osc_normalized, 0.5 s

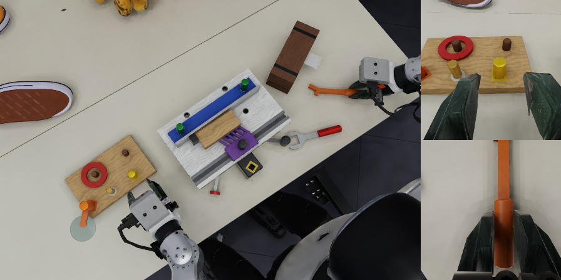R 213 -328 13, 36 43 -83, 75 -66 -2, 16. L 310 192 67, 92 2 -38, 1 -100 -1, 38. Camera 164 128 771, 20 -15 -97, -59 -81 1

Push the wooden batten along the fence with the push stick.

[-0.001, 0.003, 0.000, 0.000, 0.000, 0.000, 1.00, -0.001, 0.001, -0.002, 0.000, 0.000, 0.000, 0.06]
